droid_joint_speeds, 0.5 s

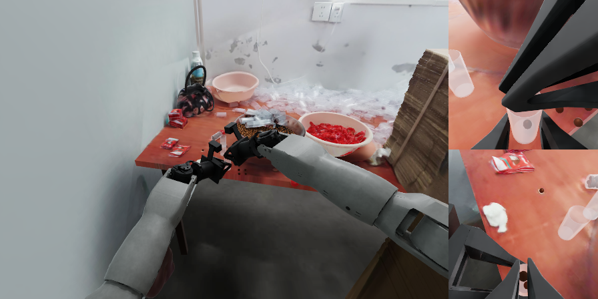R joints -63 -24 67 67 -53 -34 17, 812 50 67, 50 64 -58, 79 -61 0, 7. L joints 33 15 -22 -72 13 24 33, 807 52 25, 66 -68 -32, -72 -69 -1, 27. Torso joints -485. Base. Camera 151 58 563, 81 0 -58, -1 -100 -1

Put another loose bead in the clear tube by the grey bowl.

[-0.01, 0.00, 0.00, -0.01, 0.01, 0.00, 0.02, 0.76, 0.00, 0.00, 0.00, 0.00, 0.00, 0.00, 0.00, 0.78, 0.000, 0.000, 0.000, 0.000]
